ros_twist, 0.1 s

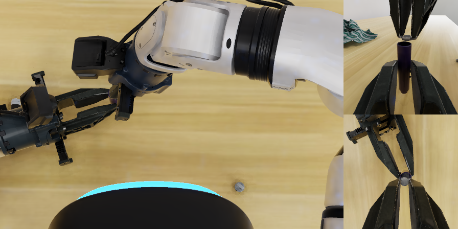R 257 56 106, 1 37 -93, 100 -6 -2, 8. L 256 69 70, 33 -95 1, -95 -33 1, 13. Camera 0 1 842, 30 -1 -95, 1 -100 1

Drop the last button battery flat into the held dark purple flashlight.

right_twist: {linear: {x: 0.003, y: -0.003, z: -0.003}, angular: {x: 0.00, y: 0.00, z: 0.00}}
right_gripper: {position: 0.003}
left_twist: {linear: {x: 0.000, y: 0.000, z: 0.000}, angular: {x: 0.00, y: 0.00, z: 0.00}}
left_gripper: {position: 0.000}
